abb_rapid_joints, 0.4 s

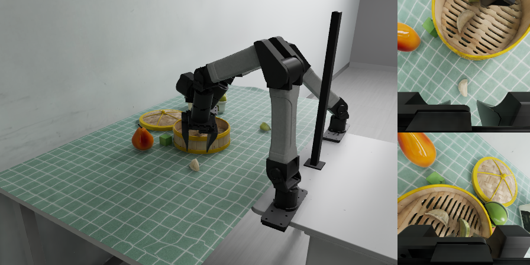R joints 43 138 121 -45 21 4, 433 25 50, 57 5 -82, 47 -84 27, 44. L joints -10 95 69 -49 6 42, 319 258 76, 24 -15 -96, -79 -60 -10, 62. Camera -237 1135 594, 49 -77 -41, -85 -53 0
T_ROB_R: MoveAbsJ [43.4,137.7,121.4,-45.1,20.9,4.3], vmax, fine, tool0;
T_ROB_R: g_MoveTo 43.6;
T_ROB_L: MoveAbsJ [-10.5,94.8,69.2,-49.0,5.8,42.3], vmax, fine, tool0;
T_ROB_L: g_MoveTo 61.8;

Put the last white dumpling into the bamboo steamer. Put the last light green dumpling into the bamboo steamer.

T_ROB_R: MoveAbsJ [42.4,129.7,116.2,-44.1,20.5,13.2], vmax, fine, tool0;
T_ROB_R: g_MoveTo 45.4;
T_ROB_L: MoveAbsJ [-9.6,94.1,67.4,-48.0,5.3,42.0], vmax, fine, tool0;
T_ROB_L: g_MoveTo 61.6;
